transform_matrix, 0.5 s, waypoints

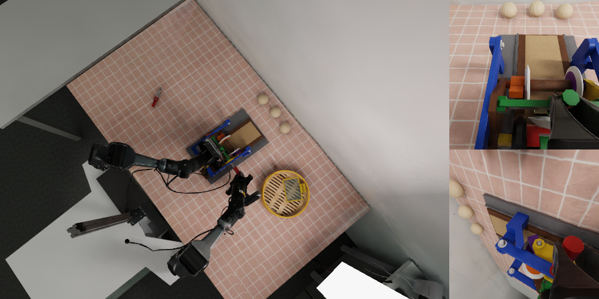R 440 -166 93, 46 45 -77, -87 5 -49, 18. L 444 -22 116, 77 -4 -64, -5 -100 0, 15. Camera 341 -178 1400, 9 11 -99, 78 -63 0
right matrix: 0.183 -0.868 0.462 0.440 -0.892 0.051 0.449 -0.166 -0.413 -0.494 -0.765 0.093; gripper: 0.018
left matrix: 0.638 -0.048 0.769 0.444 -0.031 -0.999 -0.036 -0.022 0.769 -0.001 -0.639 0.116; gripper: 0.015

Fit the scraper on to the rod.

right matrix: 0.179 -0.866 0.467 0.440 -0.894 0.056 0.445 -0.164 -0.412 -0.497 -0.764 0.092; gripper: 0.000
left gripper: 0.000
